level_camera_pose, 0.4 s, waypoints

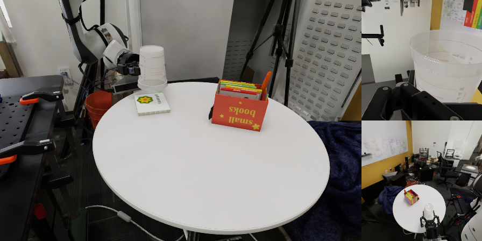R -75 240 634, 58 -20 -79, 81 3 58, 81. Camera 352, 2 55 83, 100 -4 0
R481560408558480421581503558081

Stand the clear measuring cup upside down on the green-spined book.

R479560409554478419583500556041
